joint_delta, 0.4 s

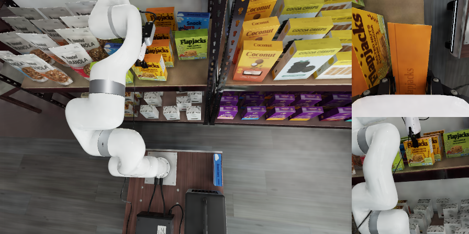R joints 0 3 -107 0 103 96, 462 -2 784, 2 0 -100, -99 11 -1, 40. Camera 0 -250 1346, 32 16 -93, 5 -99 -15

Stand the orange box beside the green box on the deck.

R473430558503509501494
